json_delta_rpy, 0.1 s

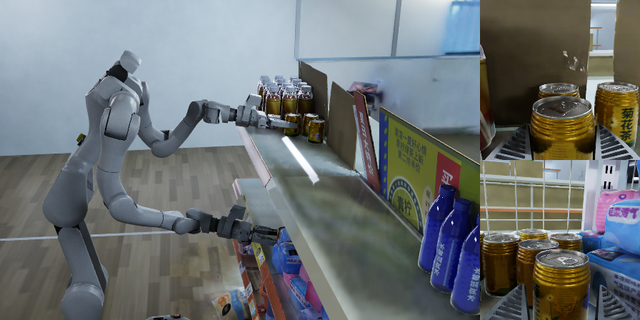R 539 -147 55, 95 -25 -17, -25 -97 2, 73. L 650 151 425, 98 -7 -16, -7 -100 -1, 68. Camera 160 -1759 975, 13 93 -34, 99 -14 0

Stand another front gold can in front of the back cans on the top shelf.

{"right": {"position": {"x": 1.6, "y": -0.2, "z": 0.5}}, "left": {"position": {"x": 0.4, "y": 0.6, "z": -0.2}, "grip": 0.69}}
